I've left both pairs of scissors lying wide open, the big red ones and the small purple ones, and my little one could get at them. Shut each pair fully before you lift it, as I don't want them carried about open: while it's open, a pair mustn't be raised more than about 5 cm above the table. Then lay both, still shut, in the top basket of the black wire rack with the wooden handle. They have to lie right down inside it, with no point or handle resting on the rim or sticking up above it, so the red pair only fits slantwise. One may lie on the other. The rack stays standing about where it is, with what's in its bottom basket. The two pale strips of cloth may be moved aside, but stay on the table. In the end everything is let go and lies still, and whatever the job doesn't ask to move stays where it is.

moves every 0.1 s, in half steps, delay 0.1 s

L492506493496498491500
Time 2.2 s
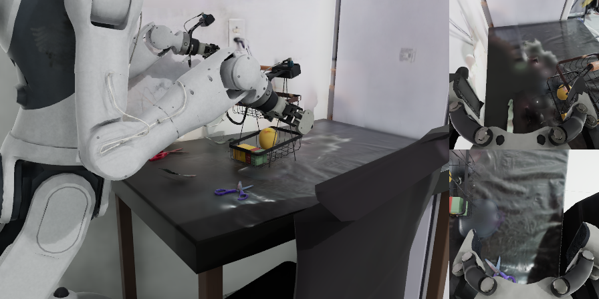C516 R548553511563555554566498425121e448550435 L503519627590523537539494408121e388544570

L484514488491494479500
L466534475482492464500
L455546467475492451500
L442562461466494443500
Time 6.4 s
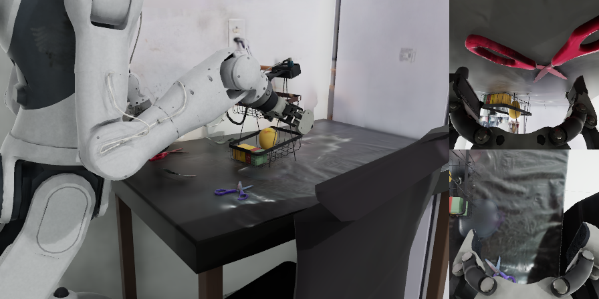C516 R548553511563555554566498425121e448550435 L453594592540592504482504598121e360542541

L498512499
L497510501
L499510502
L499510502
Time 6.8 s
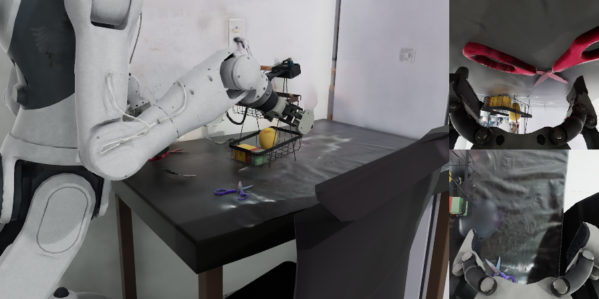C516 R548553511563555554566498425121e448550435 L453596592540592504482504598121e359542542

L497508501
L499508502e490498513
L499508502e489498515
L498506499
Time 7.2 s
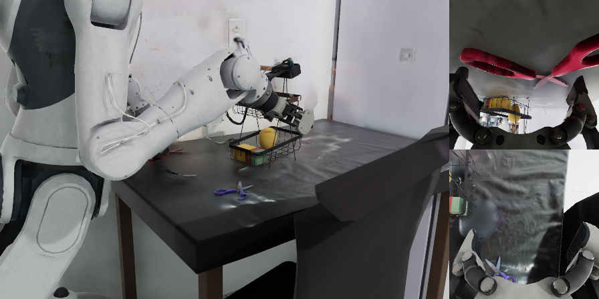C516 R548553511563555554566498425121e448550435 L453598592540592504482504598121e359542543

L498506499
L498506499
L497506501
L499506502
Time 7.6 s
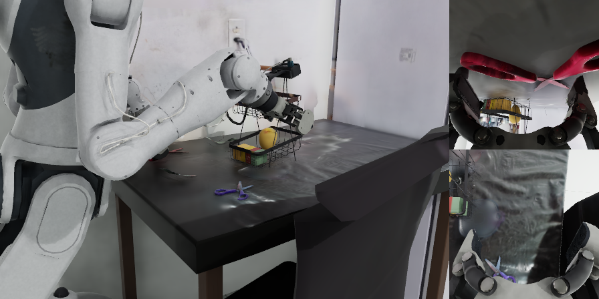C516 R548553511563555554566498425121e448550435 L453599592540592504482504598121e358542544

L499506502
L499506502
L499506502
L499506502e493498512
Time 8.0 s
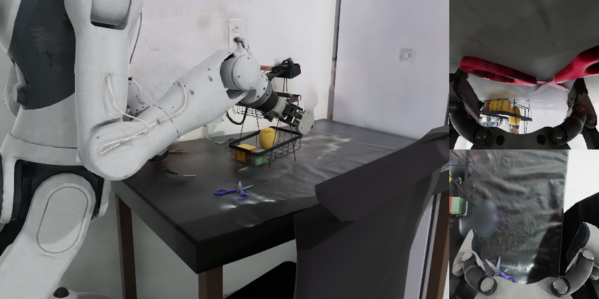C516 R548553511563555554566498425121e448550435 L452600592540592504482504598121e358542544

L499506502e493498512
L498504499
hold
L500500500
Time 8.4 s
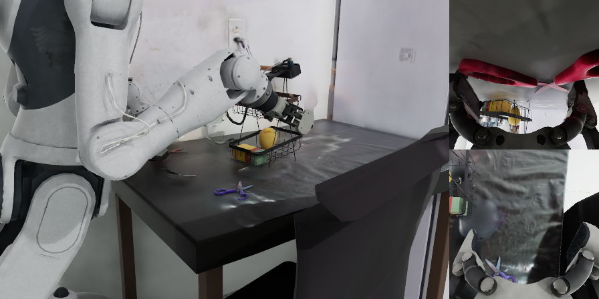C516 R548553511563555554566498425121e448550435 L453600592540592504482504598121e357542545

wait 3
L492498498
L484496495
L485494498500502500481
L490492501500502500481
L495490501500500500470
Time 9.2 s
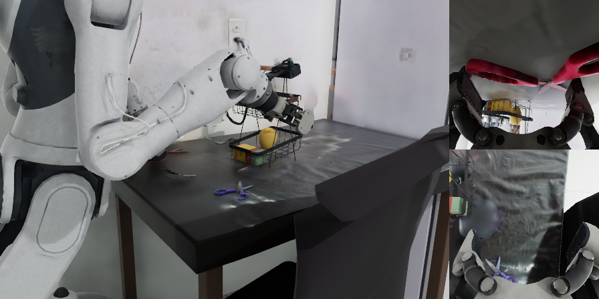C516 R548553511563555554566498425121e448550435 L451599591540592503483504598109e355541545

L496490500498500499480
L496494500498500499460
L495496501500500500460
L497498501500500500471
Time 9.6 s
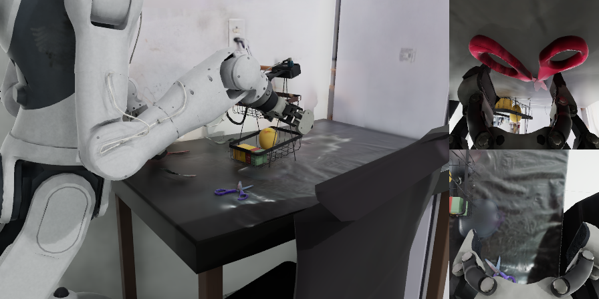C516 R548553511563555554566498425121e448550435 L450598591540591503483505598065e355541545

L496498502500500500490e492498509
L496500502e492498509
hold
hold
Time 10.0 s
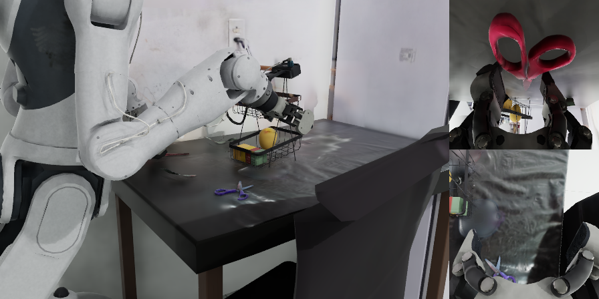C516 R548553511563555554566498425121e448550435 L450598591540592503483505598046e354540546

hold
L499500502500500500526
L500502504500498500526
L487502511500482500538
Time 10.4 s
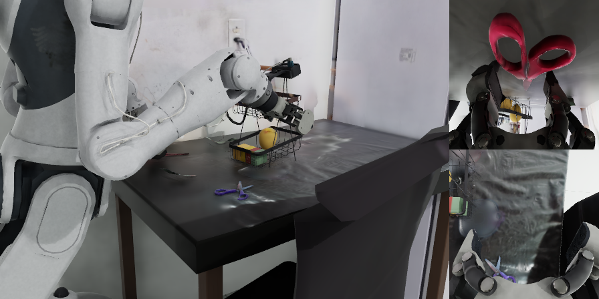C516 R548553511563555554566498425121e448550435 L449598591540592503483505598069e354540544

L476500518500464500525
L466500515500460500516
L463502511500462500500
L469502505500474500496
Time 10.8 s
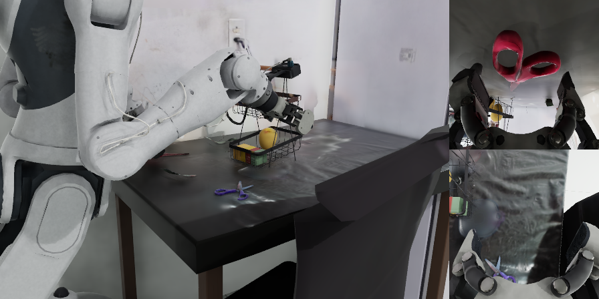C516 R548553511563555554566498425121e448550435 L444598596538591513457505590095e353539538

L478500501500484500495
L487498502500492500478
L497498501500498500481
L499498502500500500467
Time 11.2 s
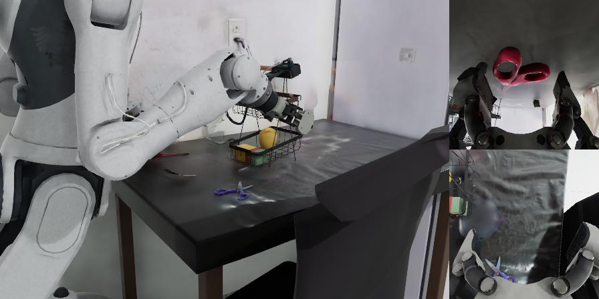C516 R548553511563555554566498425121e448550435 L441598596537592516451505587079e353538533

L500498500500500500476
L500498500500500500481
L502498501500500500481
L502498501500500500481
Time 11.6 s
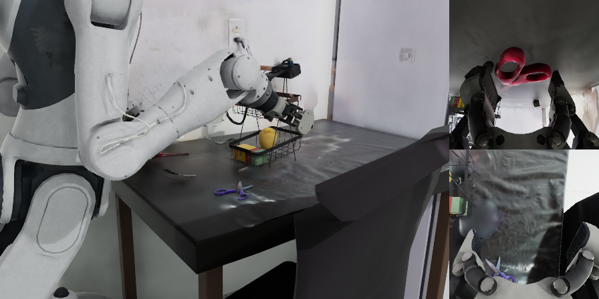C516 R548553511563555554566498425121e448550435 L441598596537592516451505587070e353538533

hold
hold
L502482501
L504464500
L516438500500504493490
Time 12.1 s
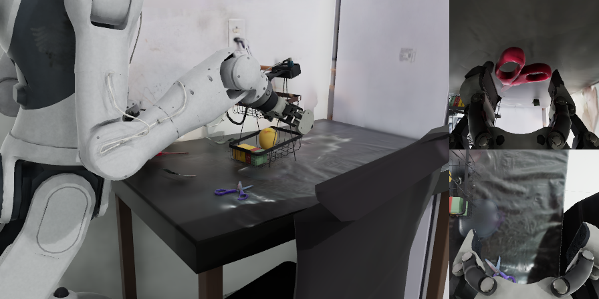C516 R548553511563555554566498425121e448550435 L441596596537592515451505587070e353538534

L527422497500508488490
L532426500500510488490
L535438500498510487490
L521466503500504493490
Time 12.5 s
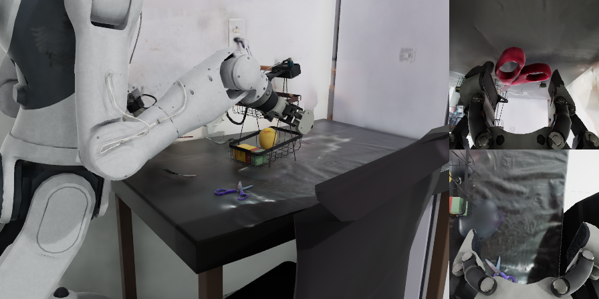C516 R548553511563555554566498425121e448550435 L446582595544589511457510590070e354539535

L507488504e493500517
Le488498512
hold
hold
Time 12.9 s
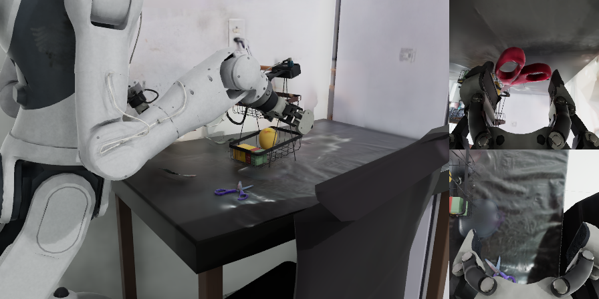C516 R548553511563555554566498425121e448550435 L448579595546588511458510590070e354539538

hold
L517482494498506492490
L537462489496512486490
L560438493496514479490
L577424494494516474490e515514566
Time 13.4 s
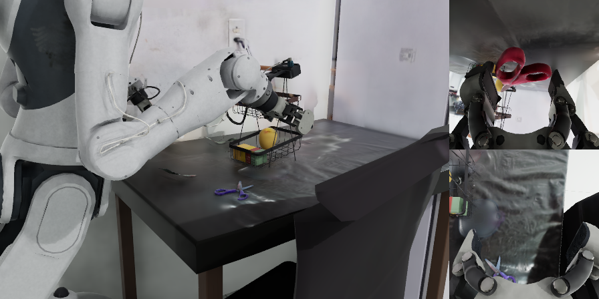C516 R548553511563555554566498425121e448550435 L453574593552585506464516592070e356540541

L589418498492510474490e529516586
L593420499489506480490
L604424496483500485490
L611428495481492493490e599512585
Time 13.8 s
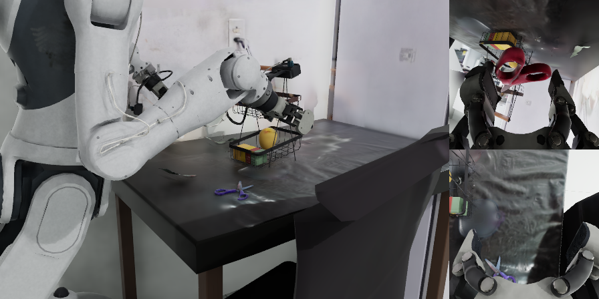C516 R548553511563555554566498425121e448550435 L470558591565576496472529592070e364544554

L618434488490490497490e597500591
L618444483503492502490
L620452473509494505490
L622452469514494504490e608468572
